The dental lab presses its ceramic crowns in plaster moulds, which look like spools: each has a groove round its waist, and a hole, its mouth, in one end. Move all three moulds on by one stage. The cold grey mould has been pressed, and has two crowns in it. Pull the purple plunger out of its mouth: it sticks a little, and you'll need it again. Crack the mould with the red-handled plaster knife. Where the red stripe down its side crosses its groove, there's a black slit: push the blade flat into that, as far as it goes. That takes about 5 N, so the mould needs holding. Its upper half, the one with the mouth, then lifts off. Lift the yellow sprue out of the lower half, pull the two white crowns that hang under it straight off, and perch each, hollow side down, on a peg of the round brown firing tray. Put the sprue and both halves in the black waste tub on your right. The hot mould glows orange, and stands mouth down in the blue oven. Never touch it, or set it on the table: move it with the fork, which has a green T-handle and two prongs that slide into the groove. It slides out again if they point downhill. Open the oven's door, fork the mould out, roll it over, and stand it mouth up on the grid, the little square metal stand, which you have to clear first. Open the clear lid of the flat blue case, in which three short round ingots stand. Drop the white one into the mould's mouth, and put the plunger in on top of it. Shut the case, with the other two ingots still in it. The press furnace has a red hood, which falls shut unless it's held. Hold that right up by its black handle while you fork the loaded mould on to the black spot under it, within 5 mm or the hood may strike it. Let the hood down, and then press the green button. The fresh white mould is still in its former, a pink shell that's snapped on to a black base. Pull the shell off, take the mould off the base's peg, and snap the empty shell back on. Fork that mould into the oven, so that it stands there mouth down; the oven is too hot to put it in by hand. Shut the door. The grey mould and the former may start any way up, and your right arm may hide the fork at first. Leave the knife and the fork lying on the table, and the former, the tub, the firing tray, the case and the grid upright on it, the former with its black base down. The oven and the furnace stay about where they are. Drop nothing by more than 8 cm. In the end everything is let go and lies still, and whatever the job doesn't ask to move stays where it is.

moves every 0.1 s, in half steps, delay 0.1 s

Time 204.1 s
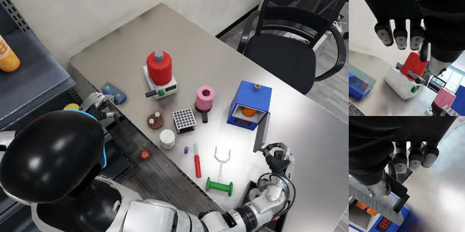C563 R576671306453524585413499451016e527654248 L453663338585551509514460591019e384636292

hold
R500500500498502499515
R498500501498502499515
R498500501499500498509
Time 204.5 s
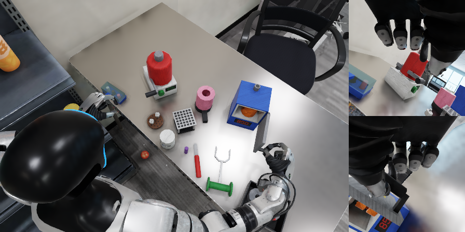C563 R576671306453525585412498452024e527654248 L453663338585551509514460591019e384636292

hold
hold
hold
R513490479
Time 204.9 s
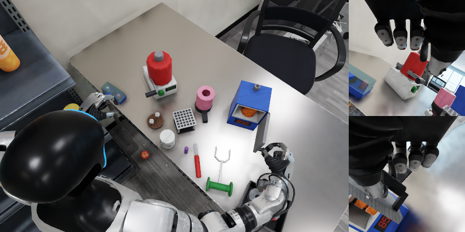C563 R576671306453524585412499452025e527654247 L453663338585551509514460591019e384636292

R525484459
R515486447493498492500
R499492448485498484500
R473496466477496474500
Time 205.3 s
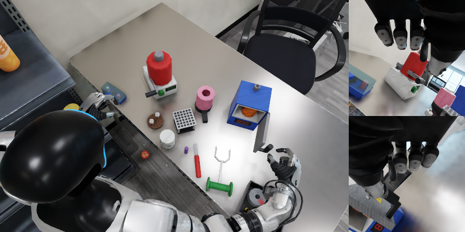C563 R578670298454532583413501451025e527653243 L453663338585551509514460591019e384636292

R462496485474496468500
R456500493472496465506
R455502495470494463506
R456504493470494465506
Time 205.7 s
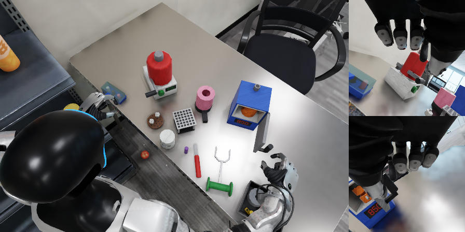C563 R571670295459553574416509447028e522655234 L453663338585551509514460591019e384636292

R457506490469496466500
R457506488469498466505
R457506488468498464500
R458506486468498464500
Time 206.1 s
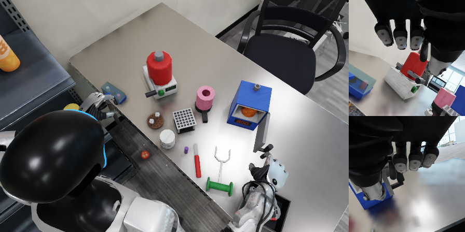C563 R563671294470574561421516441032e517655228 L453663338585551509514460591019e384636292

R458508486468498464500
R457510482470496463500
R456512480472494463500e475492468
R456516474479490460500
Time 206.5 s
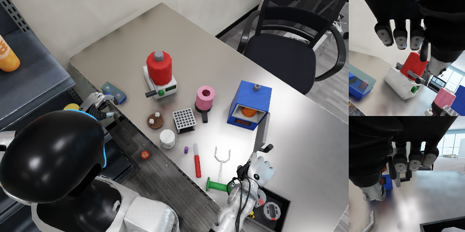C563 R554672292485588545428521434032e513655223 L453663338585551509514460591019e384636292

R455518470487486458500
R458520467498478459500
R460522466505472461500
R464524465512468465500
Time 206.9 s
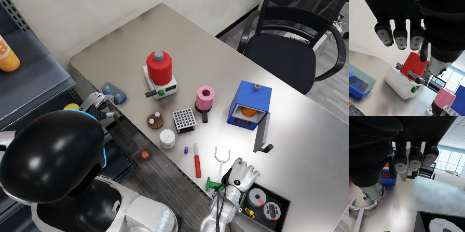C563 R547675287502591542443535426032e505652216 L453663338585551509514460591019e384636292

R465528462515470468500
R468530457514470471500
R469530459513472475500
R477526467507480483500
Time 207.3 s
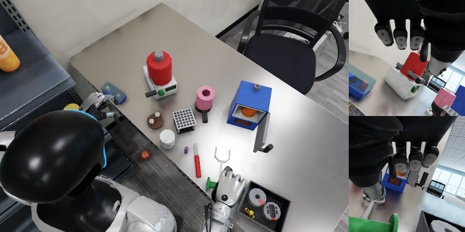C563 R541678282510585552466552422032e499649211 L453663338585551509514460591019e384636292

R483526472506486486500
R488526474505490488500
R490528474503490489500
R490526476501492491500
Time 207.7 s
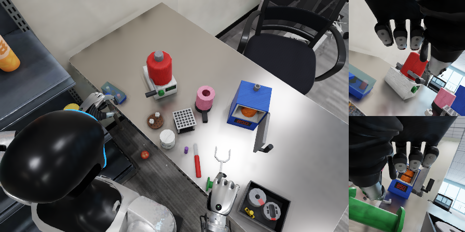C563 R538681279512581558479559422032e498648211 L453663338585551509514460591019e384636292

R492522480500496494500
R496522487
R501522491
R504524493
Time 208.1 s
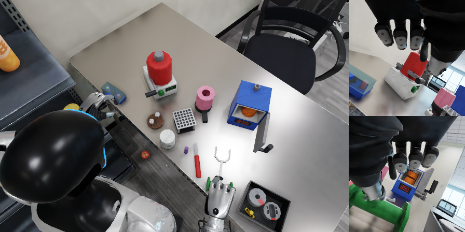C563 R537684279512579559484561422032e498649211 L453663338585551509514460591019e384636292

R503520491
R503514489
R503510489
R503508489
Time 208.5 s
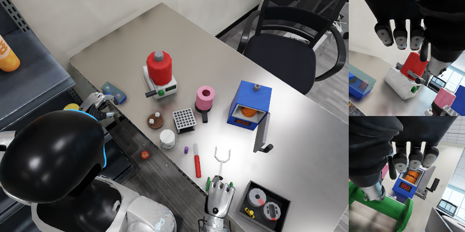C563 R537685279512580559484560422032e498650212 L453663338585551509514460591019e384636292

R503508489
R501508489
R501508489
R500506492
R501504496
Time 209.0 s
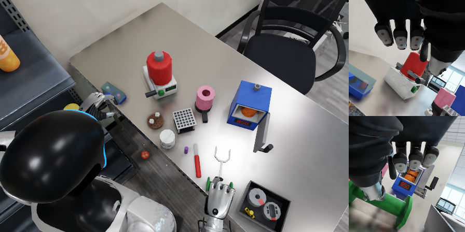C563 R537686278513580558482560422032e498650212 L453663338585551509514460591019e384636292

hold
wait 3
R501510502
R500518506
R500520508
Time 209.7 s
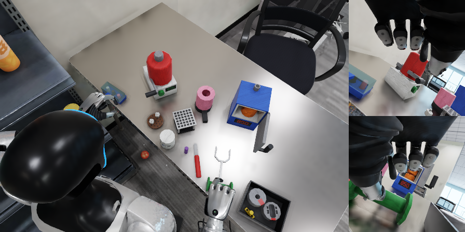C563 R538688278513580558482559422033e498651212 L453663338585551509514460591019e384636292

R500514506
R499512504500500500493
R500512506500500500493
R500514508
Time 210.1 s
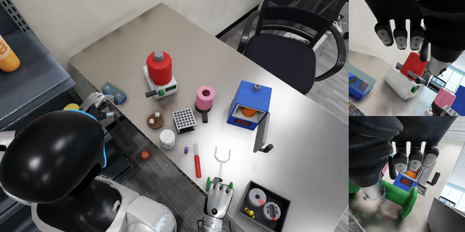C563 R538690278513581558482559422029e498652214 L453663338585551509514460591019e384636292

R500516508
R500514506
R499508504
R499502504
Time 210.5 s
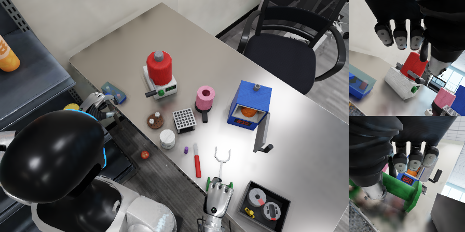C563 R538692279513581557482559421029e498654215 L453663338585551509514460591019e384636292

R499500504
R499498504
R499500504
hold
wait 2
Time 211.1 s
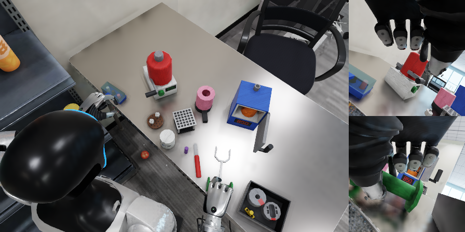C563 R538693279513581558482559421029e498654215 L453663338585551509514460591019e384636292

R500500500500500500472
R500500500500500500472
R500500500500500500482
R500500500500500500482
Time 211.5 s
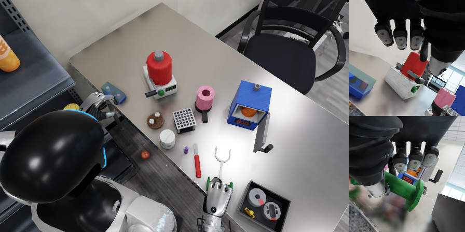C563 R538692280513580558482559422020e498653214 L453663338585551509514460591019e385638292

R500500500500500500482
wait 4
R500472500 L521502494499504496500
R500446500 L545502488498506492500
R499434504505500509490 L567506479497510490500
R504436511511502515490 L574508475498510492500
R504448511512502519490 L572510476498510494500
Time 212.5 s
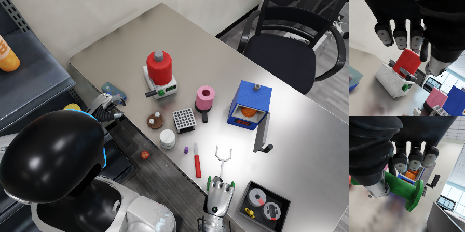C563 R537685280510581558479559422020e498650212 L463663335589545505515461591019e389645294

R503462510511504524490 L574510475496510495500
R504474511512504526490 L576510475496512495500
R504482511513504528490 L578512476496512495500
R505486509510502520490 L552512484499508498500
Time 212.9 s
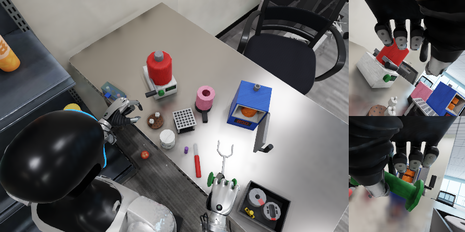C563 R538681281500578563468559426020e499649211 L477663331592539498519462591019e398655298

R504488507510504520490 L554512484499508496500
R506488506511504524490 L561508481498508494500
R505488509513504528490 L580504475499512490500
R506490506508504520490 L555506483501508496500
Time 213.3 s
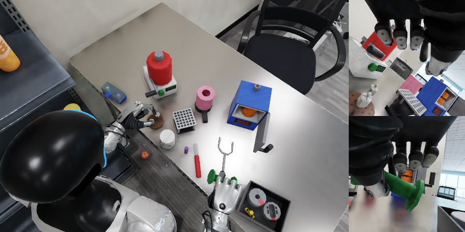C563 R538680283491574567459559430020e500649212 L488664328593535492521463590019e407660300

R506488506508504520490 L555506483501508496500
R507486508511504522490 L565502480500510492500
R505484511515504527490 L582502475498512488500
R506488506510504520490 L557502480500510492500
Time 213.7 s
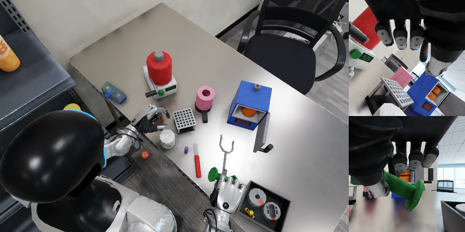C563 R538679284483568571450556434020e501650212 L499665326594531488524463590019e416663301

R506488506510504520490 L557504482500508494500
R507488508509504522490 L566500478500510492500
R507486510513504528490 L584500474498512488500
R506488506510502520490 L559500480501510491500
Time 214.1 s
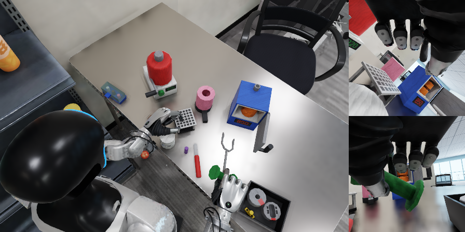C563 R539678285476562575441551438020e502650213 L510666323595526483526464589019e426664300

R506488506510504520490 L561500479501510491500
R505486509511504524490 L569496473501512489500
R506484513513504528490 L581496471499514490500
R506484513517506535490 L573500473499514490500
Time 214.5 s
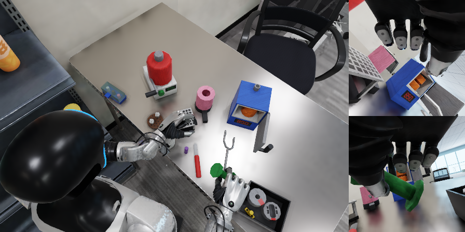C563 R539677287470554578432546442020e503651214 L521667320595521478528463589019e436664299

R507484515519506540490 L568502475500512492500
R505482515520506544490 L544500480500510494500
R505482515518506547490 L521500487501506498500
R505482515520506546490 L509494487
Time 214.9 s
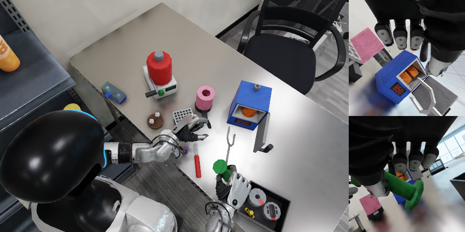C563 R540675289461538584421533449020e503652215 L528668319595518475530463588019e444662297

R507482515520508546490 L509490487
R505482515520508546490 L508490485
R507484515518508547490 L508490485
R505482517520506546490 L507492488
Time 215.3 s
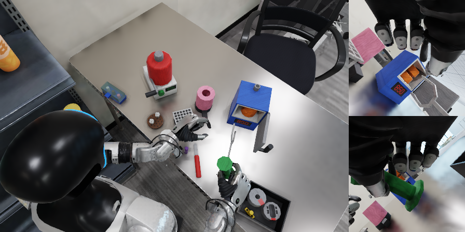C563 R541673291458518589412515455020e504654217 L529668319595518474531462587019e444662297

R505482515520506546490 L506492492
R506486513520504546490 L505494494
R505486511520502546490 L503496497
R507488508522502545490 L501498498
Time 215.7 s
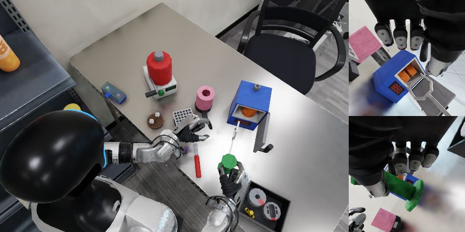C563 R541672293458498591409495458020e504656218 L530667318595518473531462587019e444662297

R512492505520502546490
R514494504520502546490e511502507
R516494504520502546490
R514494504520500546490
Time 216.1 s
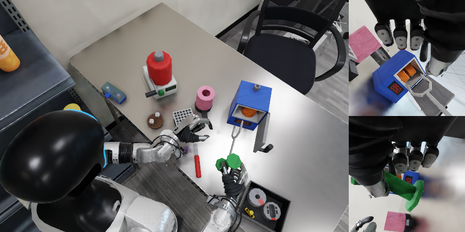C563 R543672294464477590412475459020e504657220 L530667317595517473532462587019e445662297

R512496505520500546490
R511496503520500546490
R513494502520500544490
R515492502520500546490
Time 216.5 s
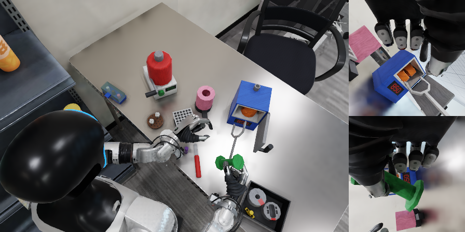C563 R545672295473459587422457455020e505658221 L530667317595517473532462587019e445662297

R516492504520500546490
R516492504522502545490
R514494504522502544490
R513494502520502544490
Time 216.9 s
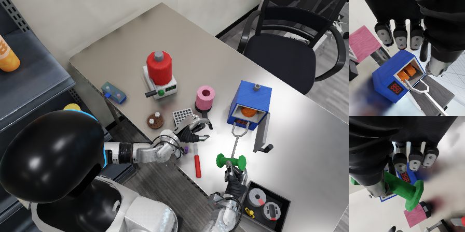C563 R546673295487444581435443450020e506659223 L530667317595517473532462587019e445662297

R513494502520500546490
R513492502520500546490
R516492504522500545490
R514492504522500545490
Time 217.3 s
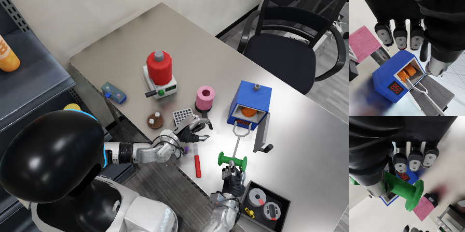C563 R548673296504434575452433444020e506659224 L530667317595517473532462587019e445662297

R516492504522500545490
R513490502522500544490
R513490502521500540490
R511488503514500525490
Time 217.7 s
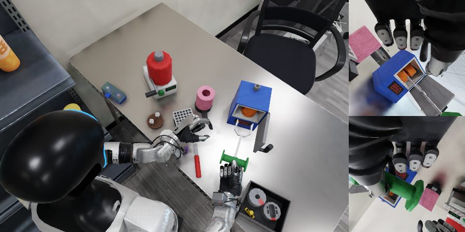C563 R550674296522430568470429436020e507660226 L530667317595517473532462587019e445662297

R507488502510500512490
R505488503
R505490503
R507490502
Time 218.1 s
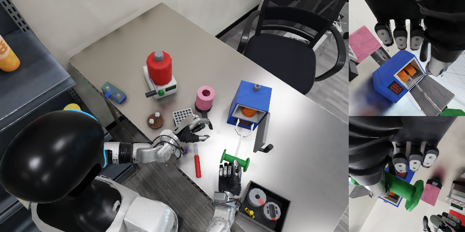C563 R550674296526430566474429435020e507660226 L530667317595517473532462587019e445662297

R504490501
R504490501
R502492501
R501494502
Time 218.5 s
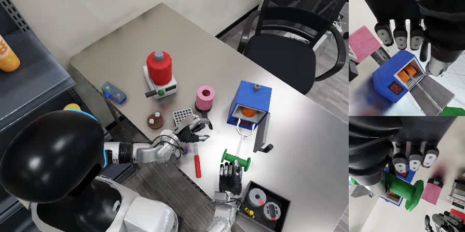C563 R550673296526429565474430434020e508660226 L530667317595517473532462587019e445662297

hold
hold
hold
hold
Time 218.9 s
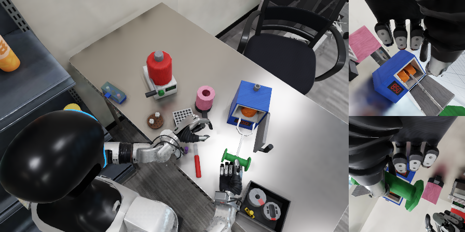C563 R550672296526428565474430433020e508660227 L530667317595517473532462587019e445662297

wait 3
R507502510495500504490
R513504523491500505490
R514504531493500504490
R513508528
R511510522
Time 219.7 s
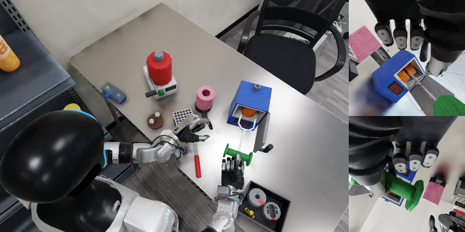C563 R553672301527430566474429435020e510661229 L530667317595517473532462587019e445662297

R506510513
R504510511
R504508511
R505506515
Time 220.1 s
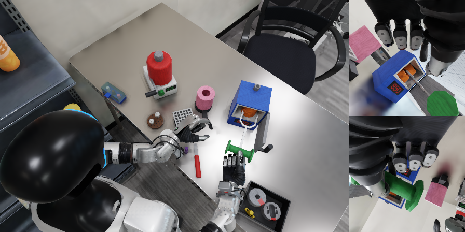C563 R554672304527430566475428435020e512661232 L530667317595517473532462587019e445662297

R505508515
R503508516
R501508510
R499508504
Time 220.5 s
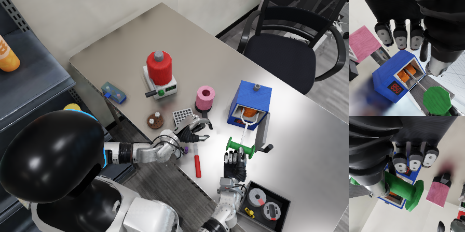C563 R555672306527430566475428435020e513662234 L530667317595517473532462587019e445662297

R499508502
R499508502
R499508502
R498508501
R498506501
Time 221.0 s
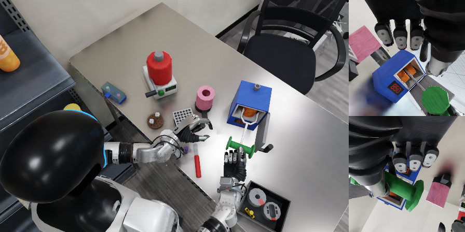C563 R555672306528431567475428436020e513662234 L530667317595517473532462587019e445662297

hold
hold
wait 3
R502500506
R504500511
